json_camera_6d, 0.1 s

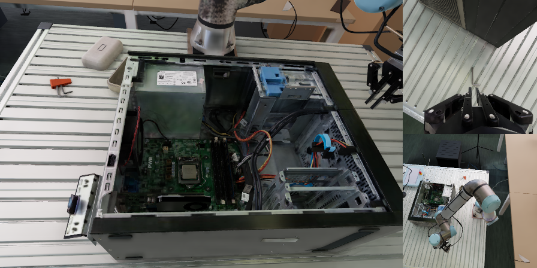R 448 -85 636, -10 60 80, -53 -71 47, 14. Camera 484, 10 -60 -80
{"arm": {"position": [0.448, -0.085, 0.636], "rotation": [-0.843, 0.372, -0.388, -0.528, -0.710, 0.465], "gripper": 0.014}}

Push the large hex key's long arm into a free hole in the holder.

{"arm": {"position": [0.453, -0.082, 0.649], "rotation": [-0.836, 0.382, -0.393, -0.538, -0.710, 0.455], "gripper": 0.014}}
